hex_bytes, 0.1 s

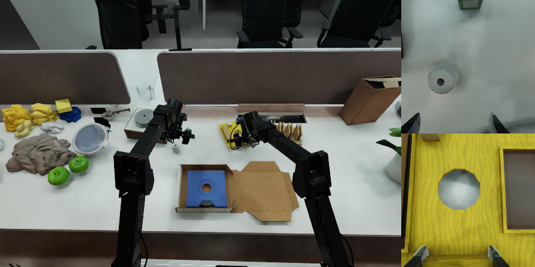R 191 784 642, -12 85 51, 97 0 23, 50. L -114 716 580, 6 96 27, 97 1 -22, 54. Camera 819, -1 75 66, 100 2 0

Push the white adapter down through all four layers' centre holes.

800800800800800800E948197C983780481B8085F0
